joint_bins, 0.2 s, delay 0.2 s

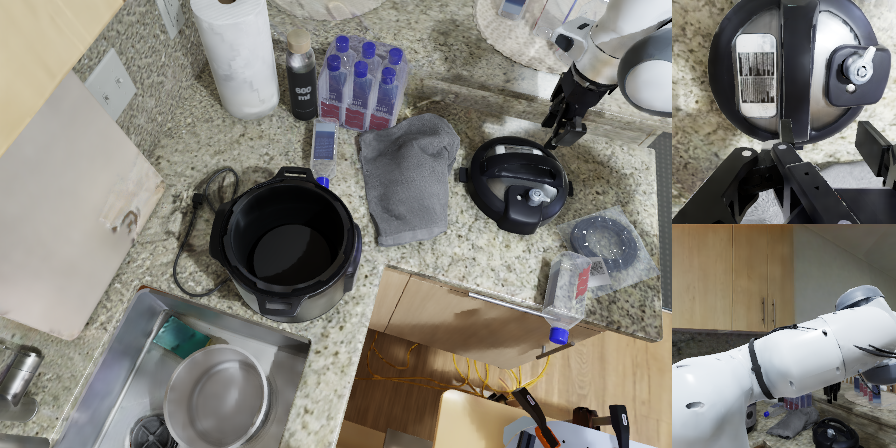R joints -38 72 82 -95 -70 100 -41, 224 -624 356, 2 0 -100, -12 99 0, 50. Camera 485 -5 1014, 11 -44 -89, -96 -27 1

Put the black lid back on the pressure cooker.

127 130 128 127 126 129 129 146
